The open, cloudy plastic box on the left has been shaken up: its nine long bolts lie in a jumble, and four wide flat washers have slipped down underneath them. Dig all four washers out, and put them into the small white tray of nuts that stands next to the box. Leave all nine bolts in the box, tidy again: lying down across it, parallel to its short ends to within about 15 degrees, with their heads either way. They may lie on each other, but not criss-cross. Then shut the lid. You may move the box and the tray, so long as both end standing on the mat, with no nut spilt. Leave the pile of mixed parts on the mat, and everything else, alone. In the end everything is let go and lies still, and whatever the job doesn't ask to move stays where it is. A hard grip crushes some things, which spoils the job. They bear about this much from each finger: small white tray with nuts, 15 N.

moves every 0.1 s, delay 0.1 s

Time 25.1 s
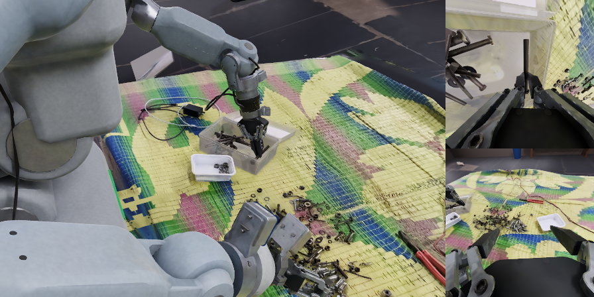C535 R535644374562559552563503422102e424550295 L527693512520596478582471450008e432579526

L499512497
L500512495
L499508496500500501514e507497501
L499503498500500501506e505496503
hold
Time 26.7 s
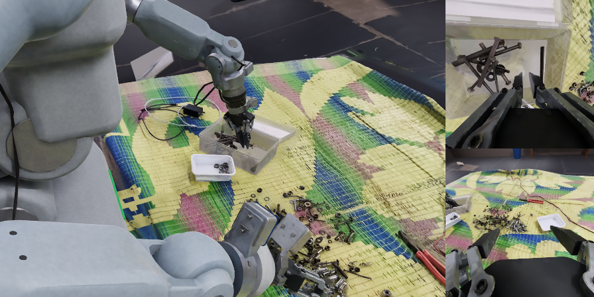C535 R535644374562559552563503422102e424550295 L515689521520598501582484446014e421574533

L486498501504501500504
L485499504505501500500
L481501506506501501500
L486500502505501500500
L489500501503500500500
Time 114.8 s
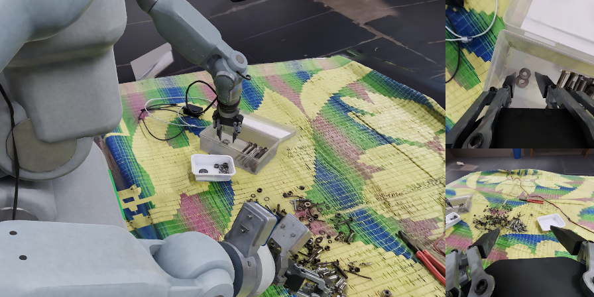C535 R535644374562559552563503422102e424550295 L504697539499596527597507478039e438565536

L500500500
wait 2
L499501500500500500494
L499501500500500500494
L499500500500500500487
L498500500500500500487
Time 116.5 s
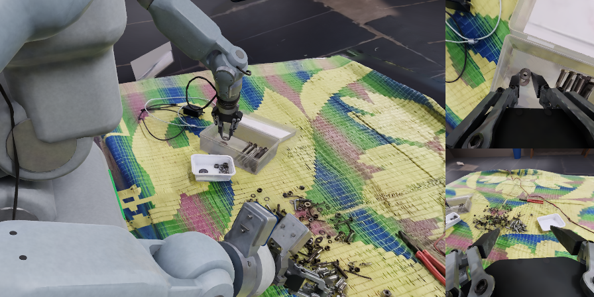C535 R535644374562559552563503422102e424550295 L502692539497597526597509476023e436562538

L504461478494508500500
L501476466493509500500e488495506
L494486462493510502500e489500502
L498491477496506501500
L497494478496505500500
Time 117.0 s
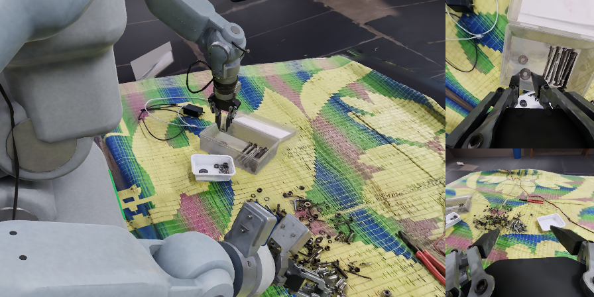C535 R535644374562559552563503422102e424550295 L500678528497598517592509463023e431556543

L494495471494507501500
L491495463493510502500
L494497473495507502500
L493502475496507502500
L494505474495507501500
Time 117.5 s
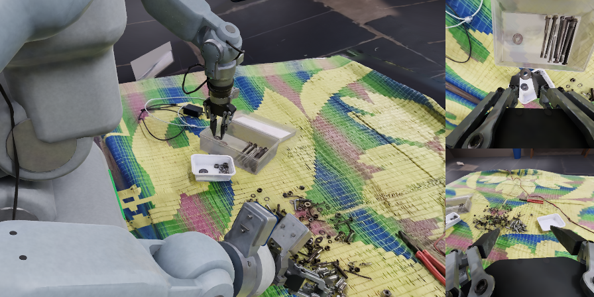C535 R535644374562559552563503422102e424550295 L496677515495599509587509452023e430556543

L495506471495507501500
L496505478496506501500e500509495
L498504481497505501500e499509495
L500502488498503500500
L503500490498502500500
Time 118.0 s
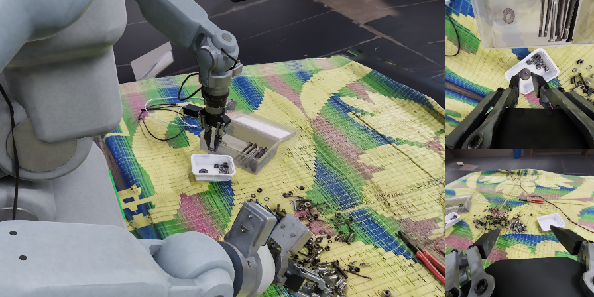C535 R535644374562559552563503422102e424550295 L492680505493600504582508444023e430559542

L502500491498502500500
L502501490498502500500
L501501492498502500500
L502501491
L501502492499502500500
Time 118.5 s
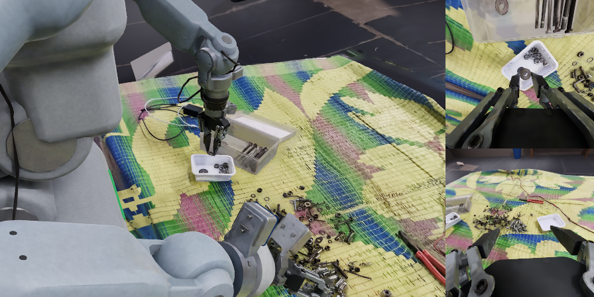C535 R535644374562559552563503422102e424550295 L491681501492600501580507441023e430560541

L501502492
L502501496
L503500498
L503499499
L503499499
L503499499
L503499499
L502499499
L502499500
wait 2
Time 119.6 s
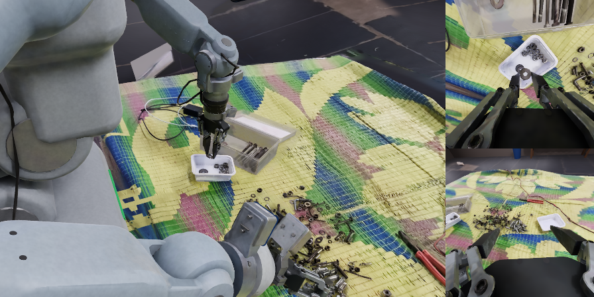C535 R535644374562559552563503422102e424550295 L491681499492600500579507439023e431561540

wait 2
L499515500499501500500
L497530499
L492527501
L490521502500500501500
L495519502
L493514501500500501514
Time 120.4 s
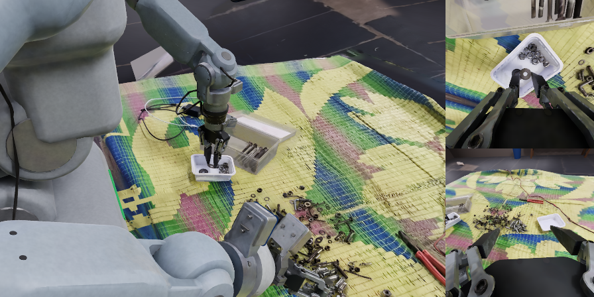C535 R535644374562559552563503422102e424550295 L491691498494600499579504438023e432565538

L494507501500500501510
L497502501500500501507
L497502502
L497502501
L497501501
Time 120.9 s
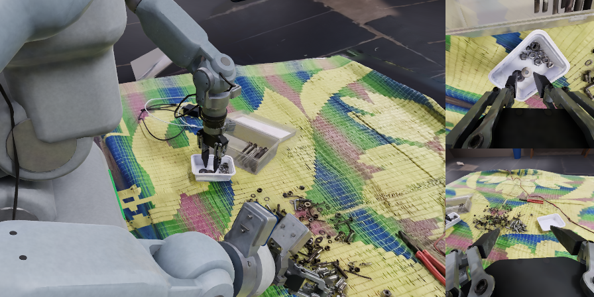C535 R535644374562559552563503422102e424550295 L490693498493600499579505438033e432566537

L499491500500503500500
L500482500499507500500
L504467505499513500500
L507458509499517500500e491483512
L511467520499520499506e492483511
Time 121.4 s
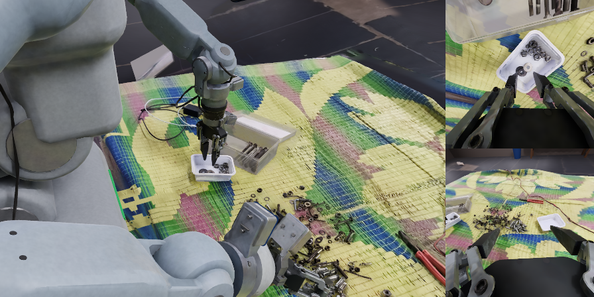C535 R535644374562559552563503422102e424550295 L490685499491600499570505428033e431562540

L513480528498520498506
L508491523499511499500
L506495526500510500506
L508496530499515500505
L507496529500510500500e507482507
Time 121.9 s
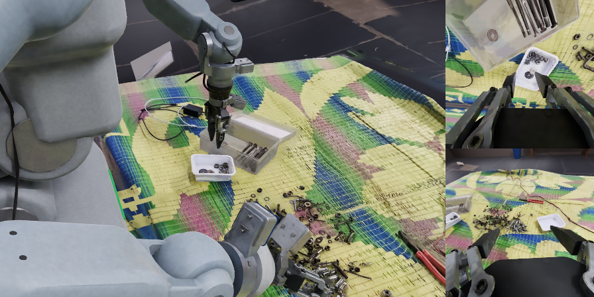C535 R535644374562559552563503422102e424550295 L494677507492600498548502413039e430556544

L507500530500510500500e516475508
L507503533499515500500
L506503534501512500500
L506504538502512501500
L506508536500514501500e539469495
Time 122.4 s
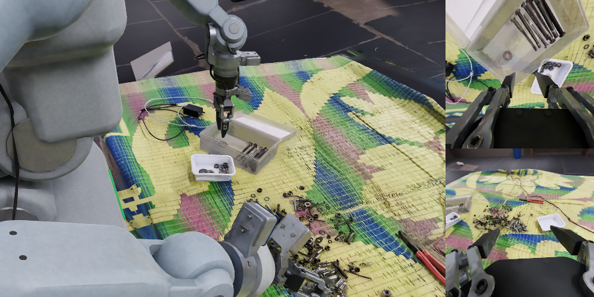C535 R535644374562559552563503422102e424550295 L498678522492600496526499403042e441542546

L506506538502512500500
L502513530502508500500
L500519515500506500500e520502490
L499520509500505501500e523502489
L499515512502504501500
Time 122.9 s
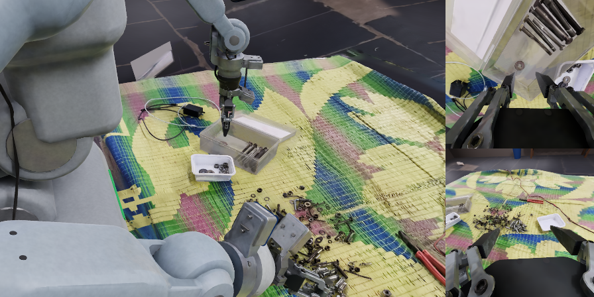C535 R535644374562559552563503422102e424550295 L500684532492600497508497400042e453536543

L501511510
L499510504500501500500
L499509502e517497491
L499508502500501500500e520495490
L499507506
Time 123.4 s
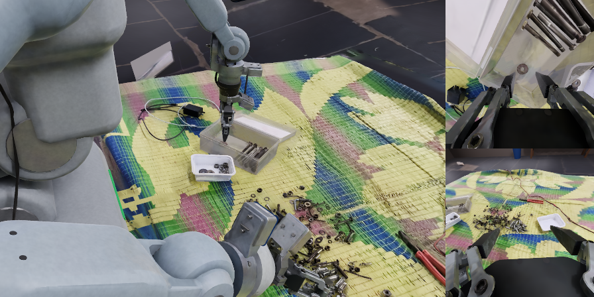C535 R535644374562559552563503422102e424550295 L500690534492600497505497400042e459537539

L499507505
L500508502500501500500
L499505500e512498493
L500502501e511495494
L500499504
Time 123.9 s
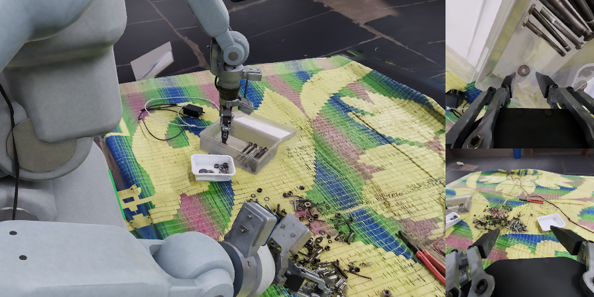C535 R535644374562559552563503422102e424550295 L500693534491600497504498400042e463538536

L500500502
hold
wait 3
L501503500
L501505500
L499508500
